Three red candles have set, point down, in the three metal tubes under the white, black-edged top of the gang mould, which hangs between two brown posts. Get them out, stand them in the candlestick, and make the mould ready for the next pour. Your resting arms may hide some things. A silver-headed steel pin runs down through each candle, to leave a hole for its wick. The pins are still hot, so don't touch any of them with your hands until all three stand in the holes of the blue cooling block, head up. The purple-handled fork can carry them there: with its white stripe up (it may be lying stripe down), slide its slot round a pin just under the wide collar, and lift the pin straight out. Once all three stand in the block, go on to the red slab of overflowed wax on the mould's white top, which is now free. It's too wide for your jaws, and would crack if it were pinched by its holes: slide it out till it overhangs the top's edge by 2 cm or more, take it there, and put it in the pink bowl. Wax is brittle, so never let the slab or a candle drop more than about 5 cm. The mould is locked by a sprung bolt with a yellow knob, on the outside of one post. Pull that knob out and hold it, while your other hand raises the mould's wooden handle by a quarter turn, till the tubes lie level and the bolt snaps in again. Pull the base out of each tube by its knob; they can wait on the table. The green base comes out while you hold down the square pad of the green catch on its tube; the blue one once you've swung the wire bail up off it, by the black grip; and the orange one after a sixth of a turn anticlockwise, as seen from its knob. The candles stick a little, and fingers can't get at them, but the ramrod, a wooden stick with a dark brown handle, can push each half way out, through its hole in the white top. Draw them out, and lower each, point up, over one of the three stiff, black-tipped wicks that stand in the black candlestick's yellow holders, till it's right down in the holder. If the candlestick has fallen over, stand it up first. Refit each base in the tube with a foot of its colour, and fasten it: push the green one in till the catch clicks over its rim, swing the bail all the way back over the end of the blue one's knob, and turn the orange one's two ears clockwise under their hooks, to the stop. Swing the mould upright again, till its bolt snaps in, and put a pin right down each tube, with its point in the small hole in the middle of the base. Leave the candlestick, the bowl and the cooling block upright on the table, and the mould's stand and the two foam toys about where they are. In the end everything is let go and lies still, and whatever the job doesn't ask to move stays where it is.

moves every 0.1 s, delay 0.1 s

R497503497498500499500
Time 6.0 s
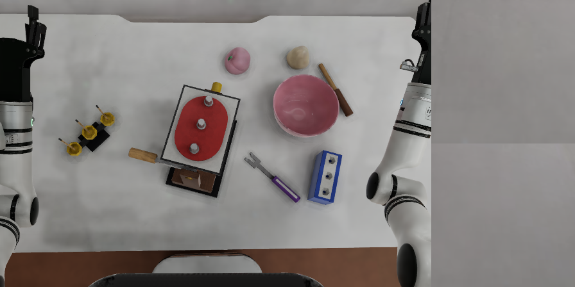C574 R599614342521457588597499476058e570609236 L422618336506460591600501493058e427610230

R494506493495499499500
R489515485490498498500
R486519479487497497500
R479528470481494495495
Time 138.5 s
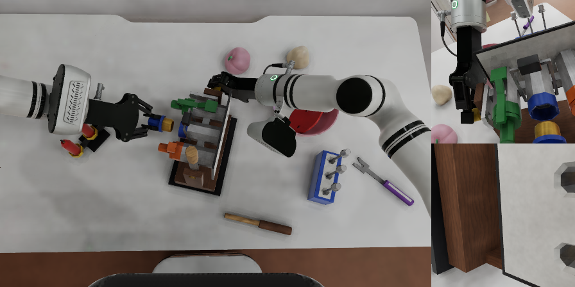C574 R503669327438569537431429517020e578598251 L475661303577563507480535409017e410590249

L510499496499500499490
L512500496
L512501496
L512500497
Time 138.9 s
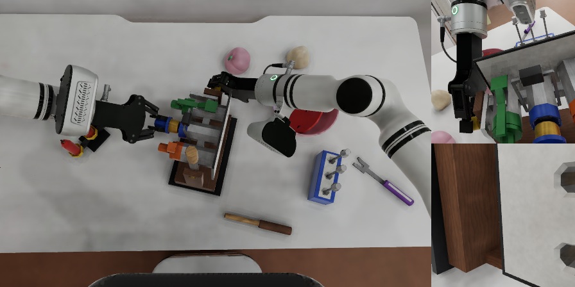C574 R503669327438569537431429517020e578598251 L478661302578562506480534408017e410591248

L511501497
L510500497
L509500498
L505500499
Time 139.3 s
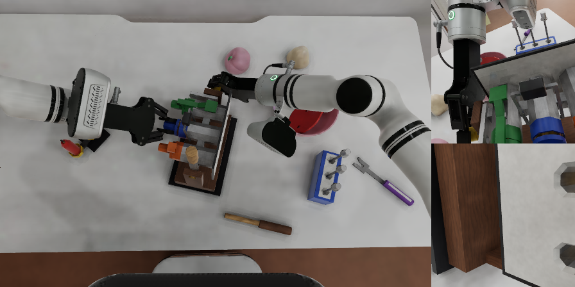C574 R503669327438569537431429517020e578598251 L482661301578562506480534408017e410592247

L503500499
L502500499
L502500499
L502500499
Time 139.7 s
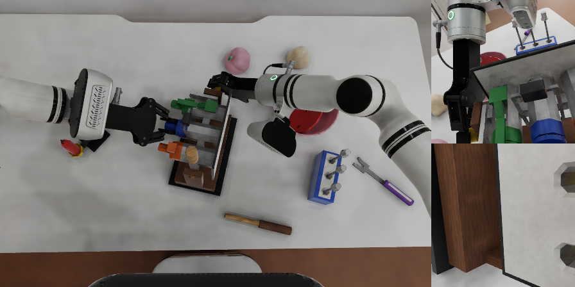C574 R503669327438569537431429517020e578598251 L483661301578563507480534408017e410592247

L502500499
L502500499
L502500499
L502500499500501500514
L502500499500501500508
L502500499500500500506
hold
L491498501
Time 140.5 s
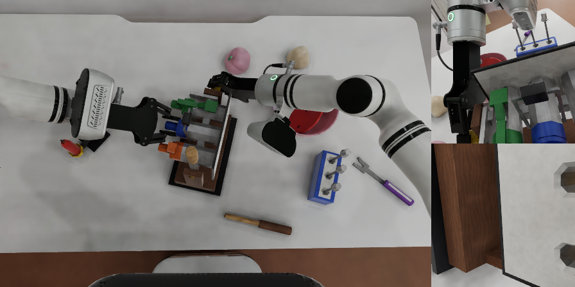C574 R503669327438569537431429517020e578598251 L484661301578562506480535408024e410592247

L483496502
L480488504496496502500
L483481503492492503500
L492475501489487504500
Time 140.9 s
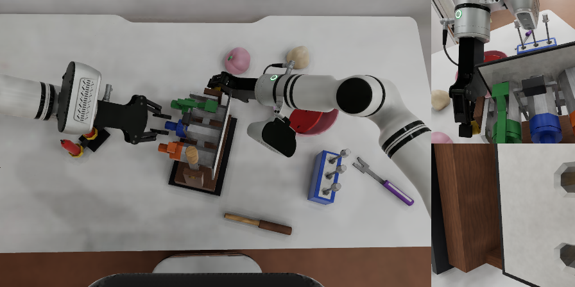C574 R503669327438569537431429517020e578598251 L479657301577563506483529406024e407590247

L498474499485483506500
L503475499485482506500
L503478500485480506500
L504481499485479506500
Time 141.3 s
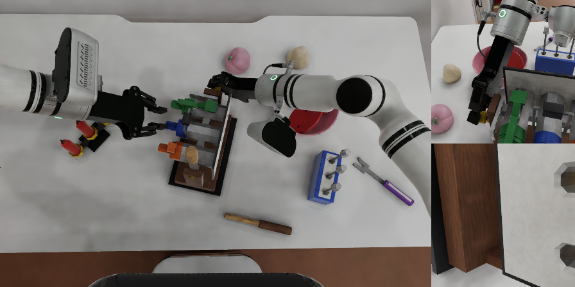C574 R503669327438569537431429517020e578598251 L479647300571570509509504400024e400583245

L505481499485480506500
L506482500485479506500
L507483501486478506500
L507485500487477506500
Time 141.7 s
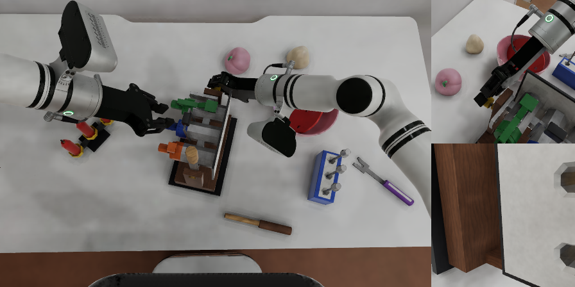C574 R503669327438569537431429517020e578598251 L482641299561578512542480411024e397575248

L507486500488477505500
L507488500489476505500e507487513
L507490499489475505500e511488516
L510493497488474504500
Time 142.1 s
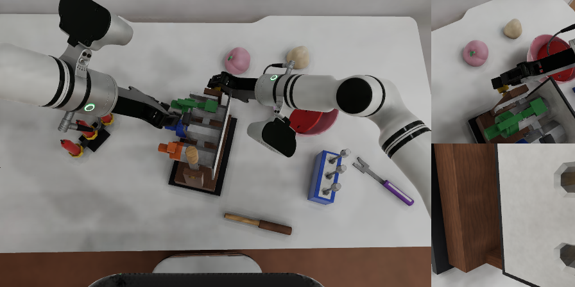C574 R503669327438569537431429517020e578598251 L484636299550585516573468440024e399568254

L510496497488473504500
L508499499491480504500
L507501499495486503500
L503501500498493502500
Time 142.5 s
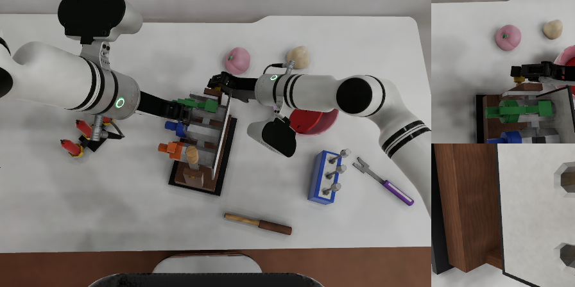C574 R503669327438569537431429517020e578598251 L487635297540590517590465475024e405565260

hold
hold
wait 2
L502505502
L504510503
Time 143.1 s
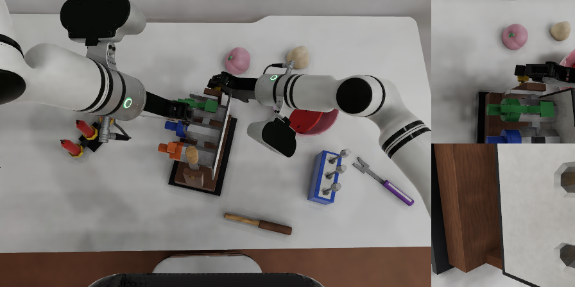C574 R503669327438569537431429517020e578598251 L488636297538591518592466479024e407565262

L506515503
L507517503
L507515502
L506511502
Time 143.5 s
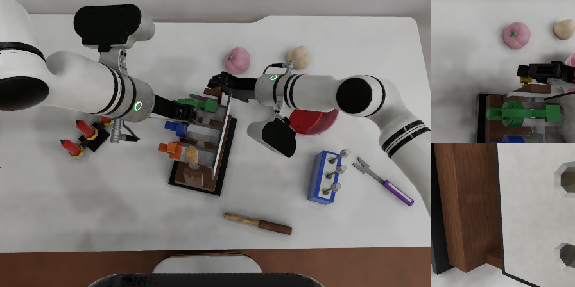C574 R503669327438569537431429517020e578598251 L490642299538591518592466478024e409568262

L500506502500499496500
L494503503501499492500
L486504504501497487500
L481506505501495482500
